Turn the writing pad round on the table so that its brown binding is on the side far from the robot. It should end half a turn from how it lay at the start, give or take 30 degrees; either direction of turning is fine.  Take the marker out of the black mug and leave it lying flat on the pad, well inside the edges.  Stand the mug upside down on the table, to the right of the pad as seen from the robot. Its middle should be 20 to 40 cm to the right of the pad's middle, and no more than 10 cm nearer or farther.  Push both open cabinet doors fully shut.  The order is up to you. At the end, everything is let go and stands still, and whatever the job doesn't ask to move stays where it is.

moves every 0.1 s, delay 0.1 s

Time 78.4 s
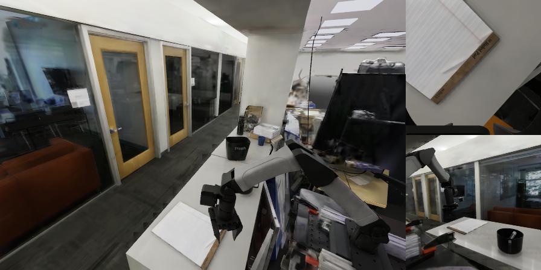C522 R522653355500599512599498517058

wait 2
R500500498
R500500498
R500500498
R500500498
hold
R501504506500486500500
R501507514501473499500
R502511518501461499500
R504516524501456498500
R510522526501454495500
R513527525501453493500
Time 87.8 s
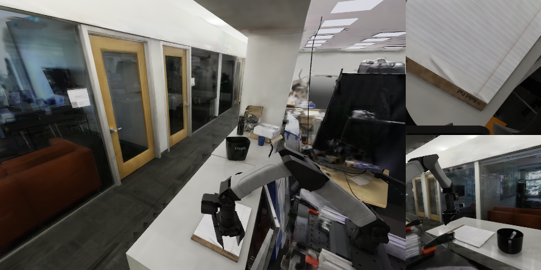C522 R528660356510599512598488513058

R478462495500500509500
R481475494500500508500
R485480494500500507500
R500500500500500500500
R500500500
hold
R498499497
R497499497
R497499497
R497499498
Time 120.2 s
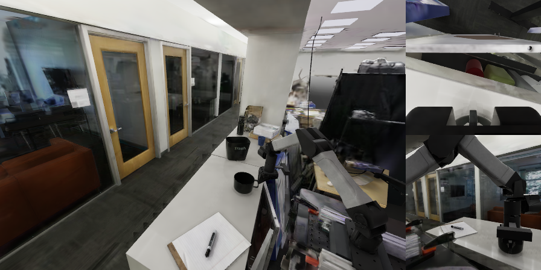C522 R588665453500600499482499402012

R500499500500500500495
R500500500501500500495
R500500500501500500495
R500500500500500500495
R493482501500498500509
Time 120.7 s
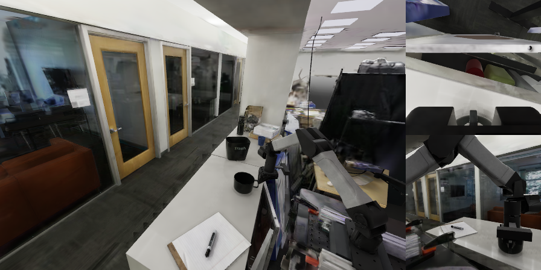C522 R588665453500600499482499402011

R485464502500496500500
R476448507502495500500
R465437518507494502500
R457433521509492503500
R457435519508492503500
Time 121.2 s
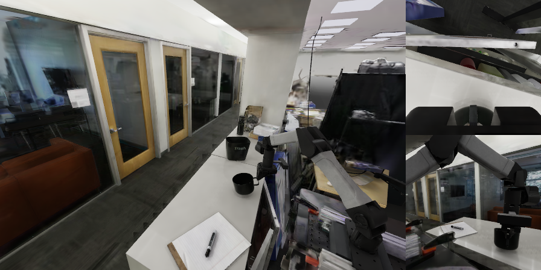C522 R581651451502600494488495401011

R469456516507495503500
R483480512505497502500
R494497504
R498500502
R497495504
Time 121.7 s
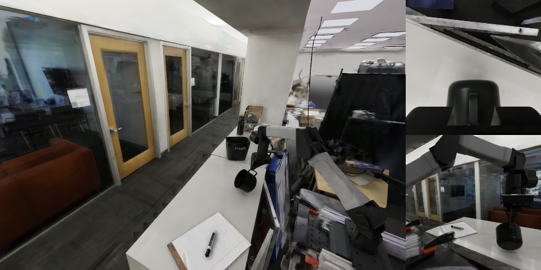C522 R574642455501600499492499400011

R496494504
R497494504
R497494504
R497495503
R498496502
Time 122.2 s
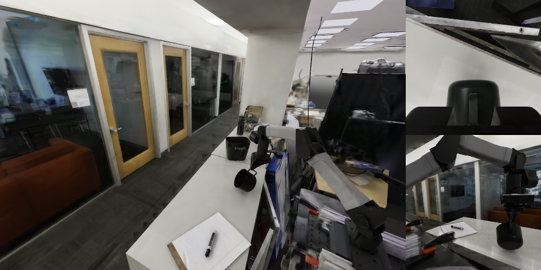C522 R574641456500600500492500400011

R499499500
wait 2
R496498496504495495490
R493497492509491490490
R492497487512487486490
R493491485514485484490
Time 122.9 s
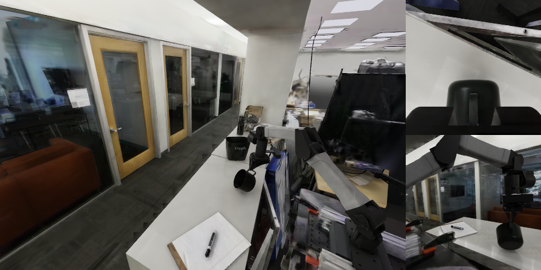C522 R571642454506600506500506400010

R496490485514485483490
R499489487515485482490
R502488489516486482490
R503487490517486481490
R505486491517486481490
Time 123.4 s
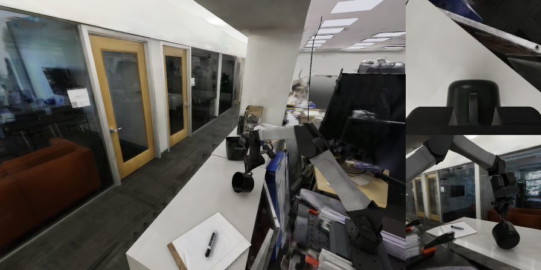C522 R565642448520594526525521405010

R505484492517486481490
R505482493518486481490
R504480493519486481490
R503477493519486481490
R502475493519486482490
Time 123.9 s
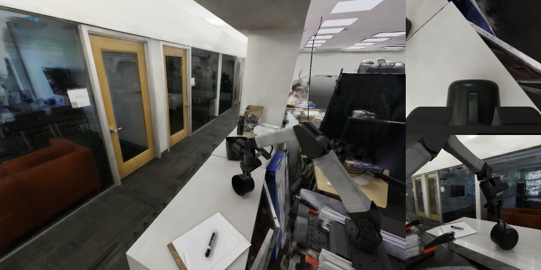C522 R562644442531582548550529418010

R502474494519487482490
R503475494519487482490
R503477493520487482490
R503478492519487481490
R504480491519487480490
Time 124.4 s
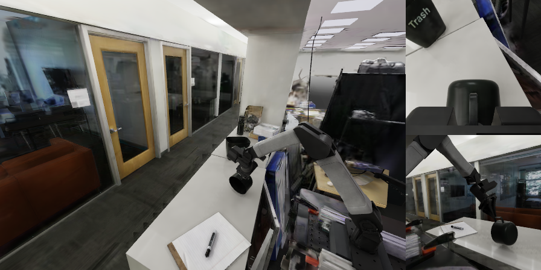C522 R557642439531564570572533439010

R504482491519487480490
R506484490518487479490
R507485489517488478490
R508486488517488477490
R508487487517489477490
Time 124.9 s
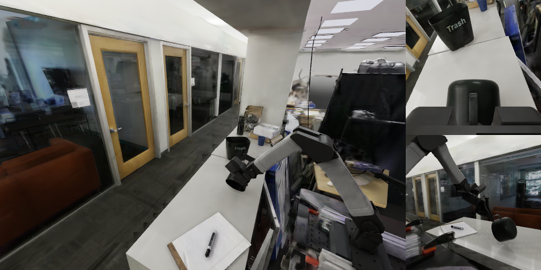C522 R551643436522540589588532464010

R510492485515489474490
R512500484514490472490
R514511482512490469490
R517523479510490465490
R518536476505492467490
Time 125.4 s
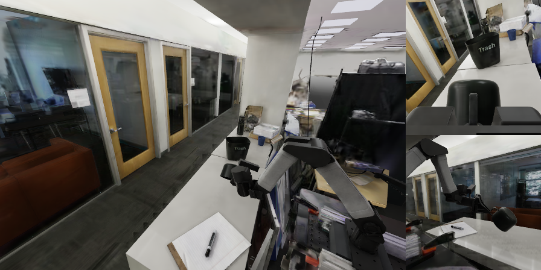C522 R545639432507511599596526490010

R516543474501494470490
R515535479499497478490
R513533481497500487490
R512532483496502494490
R510532484496503498490
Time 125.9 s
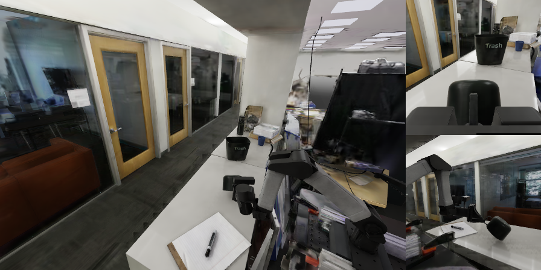C522 R547654424502512599600499498010

R508536483496503501490
R507538483495503502490
R508540484494502502490
R508528489496502503490
R507522492497502504490
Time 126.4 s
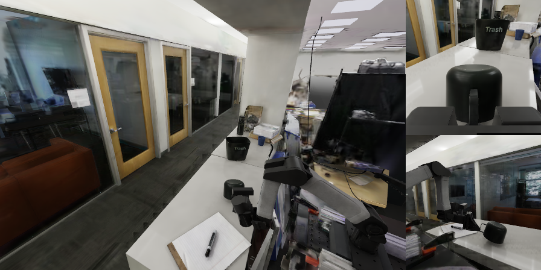C522 R547667417503518598600498498010

R505519492497502503490
R505520491496502502490
R506519491497502502490
R505516492498501502490
R505513494
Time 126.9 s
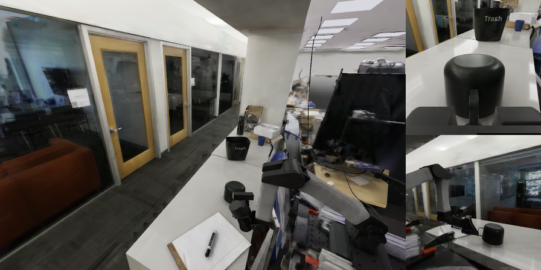C522 R547672415504522598600500496010

R505512494498501501490
R505512494
R505513493498501500490
R505514493497500500490
R506512494
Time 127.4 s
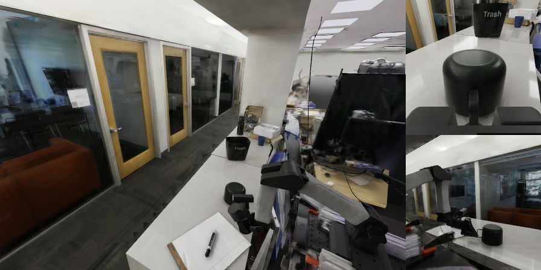C522 R547675414504524597600500496010

R505509495
R505508496
R505507496
R505507496
R505507496
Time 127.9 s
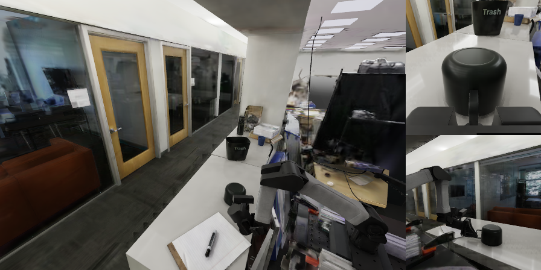C522 R547676413504524597600501495010

R505506496
R505505497
R504504498
R504503498
R504502498
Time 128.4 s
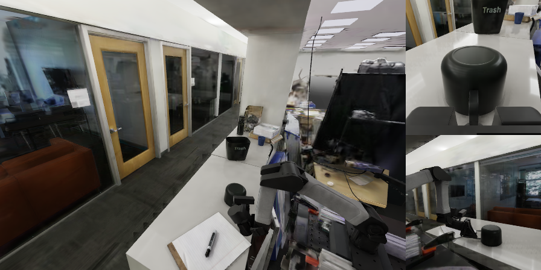C522 R548677413504525597600501496010

R503501499
R502500500
R502500500
R502500500
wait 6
R501500500500500499522
R501500500500500499522
R501500500500500499520
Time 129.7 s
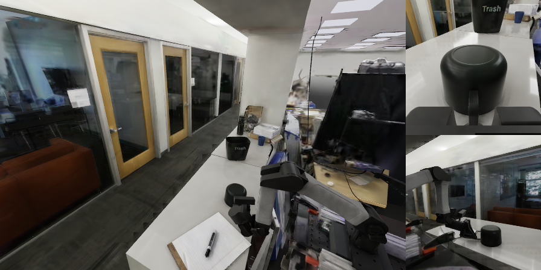C522 R549678412504526597600499496032

R496497502
R495497502501501503500
R495497502501501503500
R495497502501501503500
R495497502
R494483482501501503508
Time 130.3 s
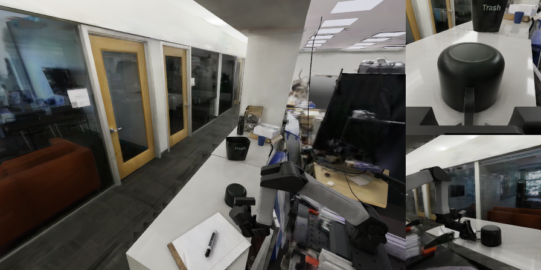C522 R549678412504526597600499496032

R495469461500501503508
R498458451490503510500
R497455452481506522500
R494461465474512534491
R494472471469514538492
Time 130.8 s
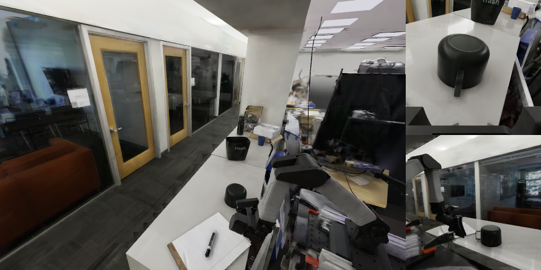C522 R555667394508543590599491495033

R501484469464513533495
R510490468460512527500
R512490466459511524493
R511488463458509523500
R511487461458508522494
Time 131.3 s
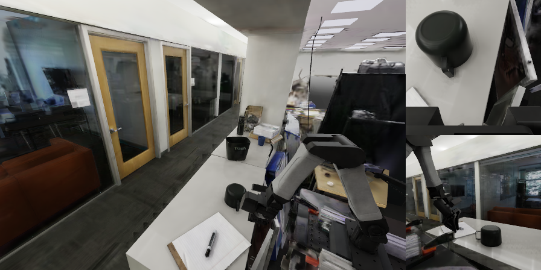C522 R559661382502580560596516476025

R512486460458507521495
R515493457458507518494
R517498455457506516500
R522521460466505506490
R525540466475503497500
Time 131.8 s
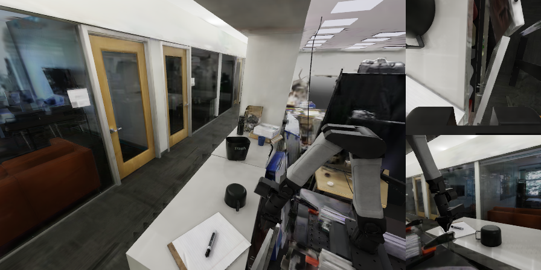C522 R567661370490598516588516456011

R524548474483501492500
R525544480488501490500
R518533490493501492495
R512528496495501494495
R503517501
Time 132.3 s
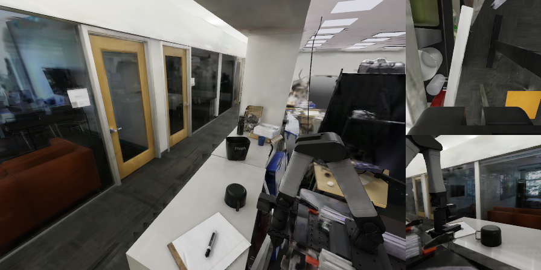C522 R577679360506600498589494455000

R498507505
R495500506501501503500
R494499506501501503500
R496499506501501503500
R496499506
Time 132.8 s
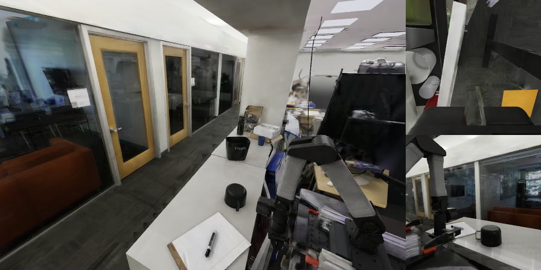C522 R577681360506600497589493455000

R497499504
R499499502
R499499501
hold
hold
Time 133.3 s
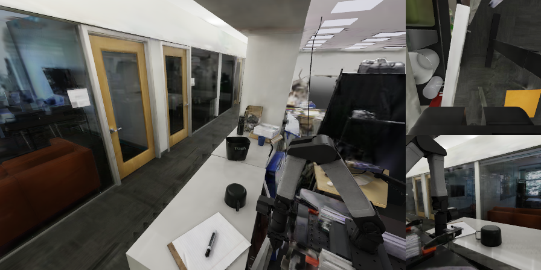C522 R577681361504600498589495454000

hold
R498514501
R496529502
R499530500
R504534497498500497500
R502537498
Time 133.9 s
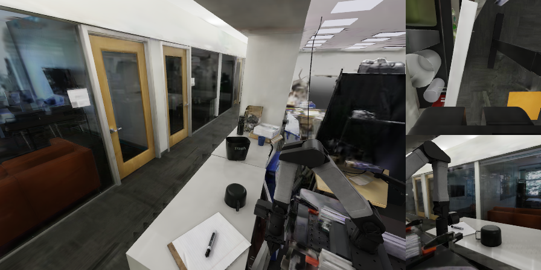C522 R576690362503600498589496454000

R501529499
R503526498499500499500
R500527499500500501500
R496527502502500504500
R496522501503500506500
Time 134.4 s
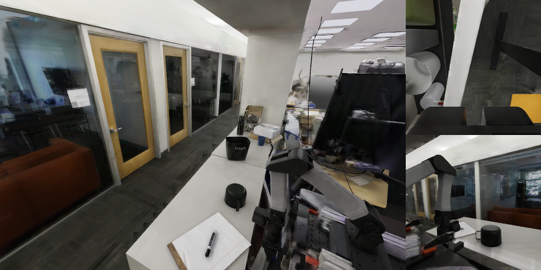C522 R573702363500600500589500454000

R493514503503500507500
R491509503503500507500
R488508504504501509500
R487507503505500511500
R489507500504500511500
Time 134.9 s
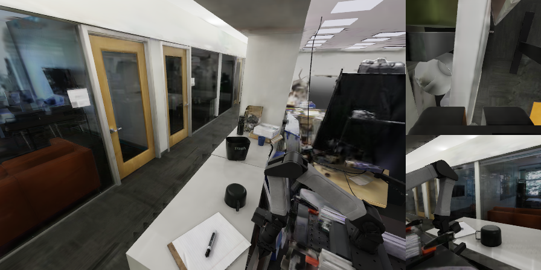C522 R564704369481597511586522455000

R493507497503500510500
R493507497503500510500
R492506497503500509500
R498506495501500505500
R498505495500500503500
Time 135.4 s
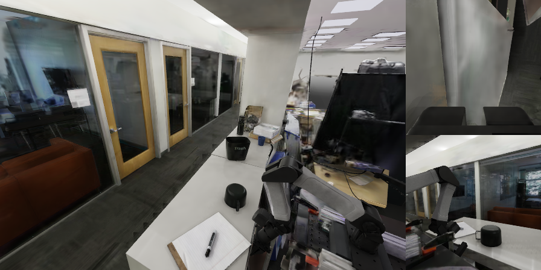C522 R557705373463591520581542459000

R497505496500501502500
R499506496
R497505498499501501500
R494504499499501502500
R492504500
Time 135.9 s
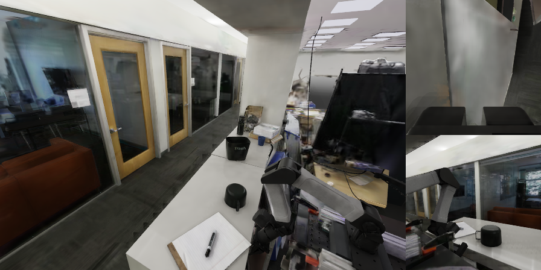C522 R556705373461590520580544459000

R490503501
R487502502
R486501503
R486500504
R486500505
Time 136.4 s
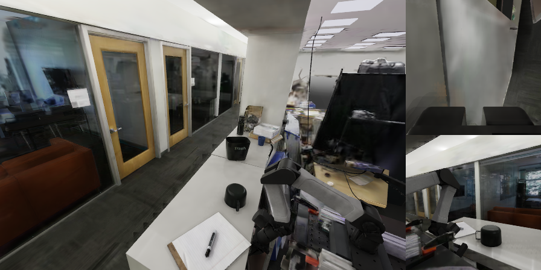C522 R556706372461590519580543458000

R486501505
R486501505
R486501505
R486501505
R486501506
R486500506
R499481506498500494500
R512462506494500486500
R518443515494500484500
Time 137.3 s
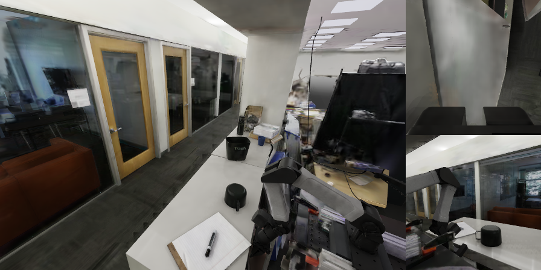C522 R560703370472595511584530455000

R520437526496500486500
R525454541498499489500
R528471551500498492500
R527482561501497495500
R526483563502495496500
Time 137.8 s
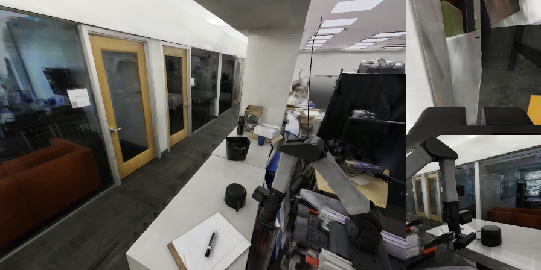C522 R573686385490599502585510449000

R524482565502494496500
R524482565502494496500
R528484563502494496500
R534488558501494495500
R546495546499495493500
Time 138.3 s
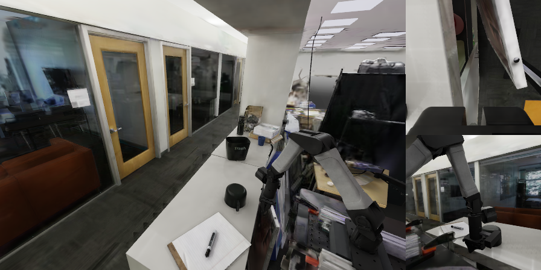C522 R583677413492600502586508450000

R555501537498495492500
R562504528497495492500
R565505527497495492500
R564506526497495492500
R563509527497495492500
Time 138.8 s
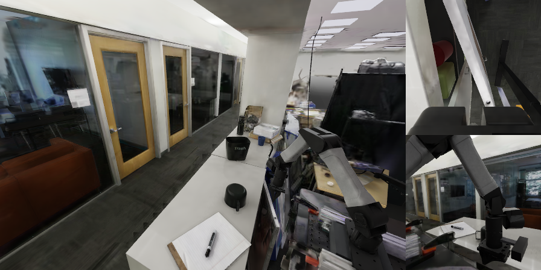C522 R607676428498600500586502450000

R544531518497495494500
R527552509498495495500
R512560495496496496500
R503557490495496497500
R500545495498497498500
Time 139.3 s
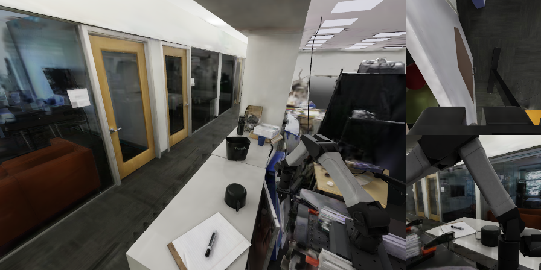C522 R619693432501600496588497452000

R498538503501498500500
R494528505503499503500
R490524504503499506500
R484516503503499509500
R480512503503499511500
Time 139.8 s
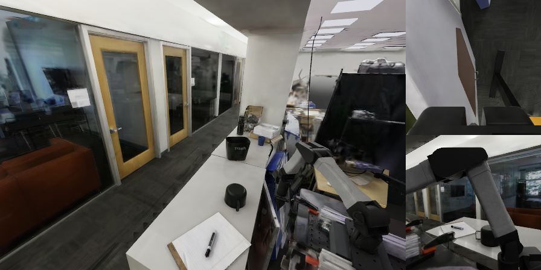C522 R617703435497600503588504453000

R476508505503499512500
R473506504503499513500
R470507503503499513500
R467506504503499514500
R465505504503500515500
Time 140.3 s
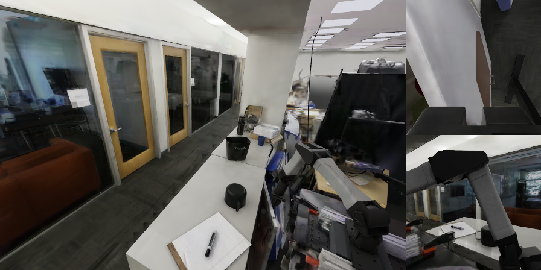C522 R610704441482598512587521455000

R463505502502499515500
R461505504503499516500
R459504504503499516500
R463503504502499514500
R468503502500500511500
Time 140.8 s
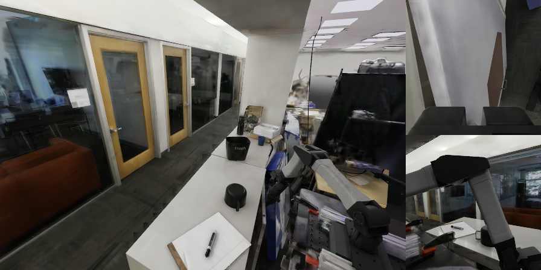C522 R600705445466592520582539458000

R472503501500500508500
R475504500499500506500
R477505499498500504500
R478505499498500503500
R482505497
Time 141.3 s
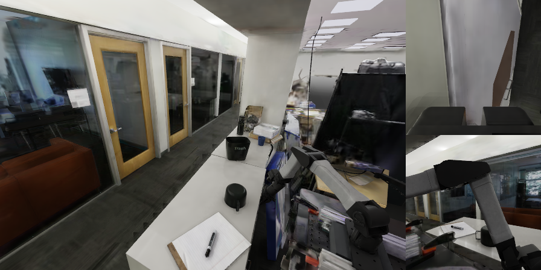C522 R594704448460589522579546459000

R487506495
R487506496
R486506496
R486506495
R486506496
R486506496
R487506496
R501490487495500497500
R515473478493500492500
R519453474492500489500
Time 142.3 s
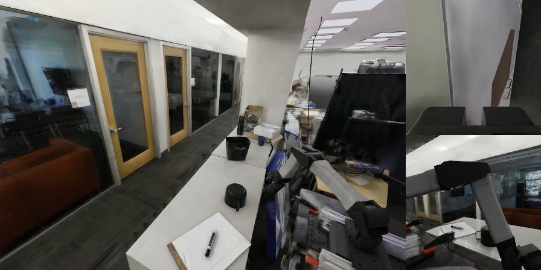C522 R595703443462591516580541456000

R518436486497499487500
R510425500503497488514
R502424501504495488506
R492436494512481493510
R483450487519468498500
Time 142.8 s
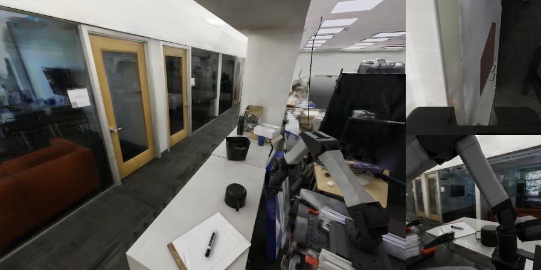C522 R599675440472595514586532459004

R478461479522458501518
R477465476523453503509
R476464477524451505516
R475461479525449506509
R473460480526448506517
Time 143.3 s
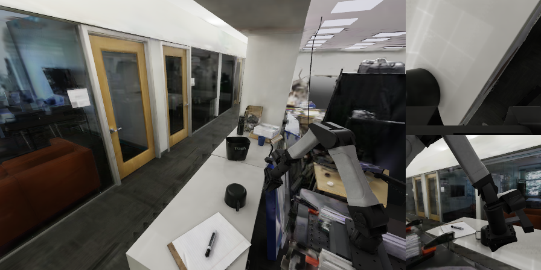C522 R592661434457587523590539520033

R472460480527448507510
R472461479528448508516
R473462478528448508509
R473462478528448508516
R473462476528448508509
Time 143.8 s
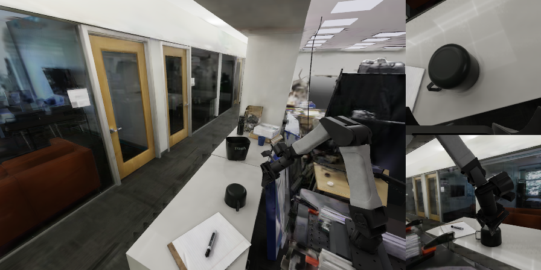C522 R584646429435575517554529579057

R472462475529447509516
R472462476530447509510
R478472485523462508506
R483479497518477507500
R488484503511488504500
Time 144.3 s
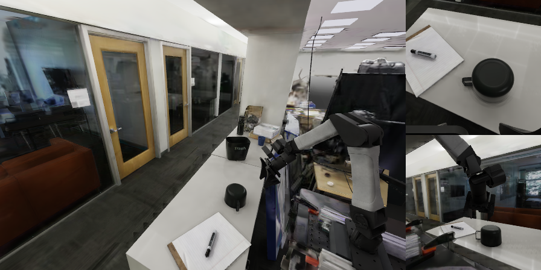C522 R577637421425566497504508600074

R491487502507493502500
R492488502505496501500
R493489501503497501500
R494490501502498501500
R496493501
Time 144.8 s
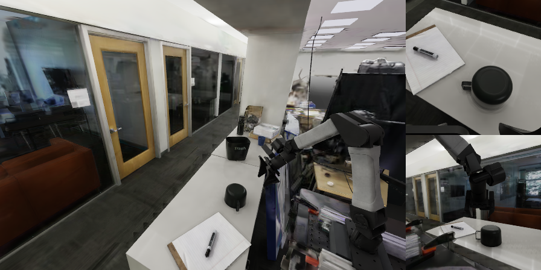C522 R575634422424565497498503600074

R498497500
hold
hold
hold
hold
